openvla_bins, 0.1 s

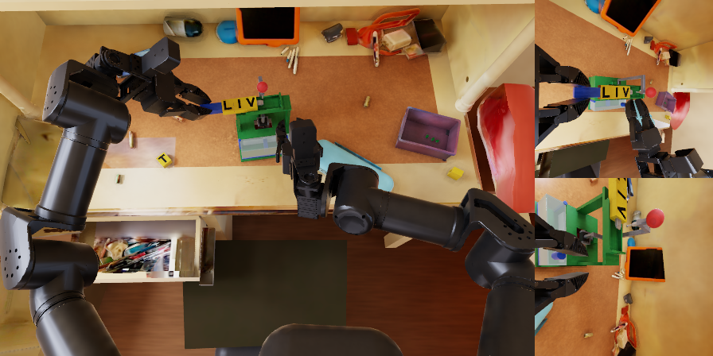R 56 -124 956, -12 -67 73, 99 -13 4, 29. L -140 -158 893, 67 15 73, 14 94 -32, 20. Camera 974, 0 -33 -94

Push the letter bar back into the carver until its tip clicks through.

128 128 128 128 128 128 76 128 128 128 128 128 128 0
